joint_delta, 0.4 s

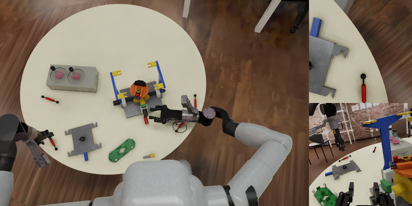R joints 52 49 -98 -86 77 -31 40, 380 -14 127, 19 98 2, 96 -18 -22, 36. L joints 1 84 10 -90 23 -57 -70, 324 501 83, 1 0 -100, -49 87 -1, 33. Camera 63 -4 1176, 33 -2 -94, -11 -99 -2

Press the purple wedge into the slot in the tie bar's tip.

R539484474549504490539501 L500500500500500500500499
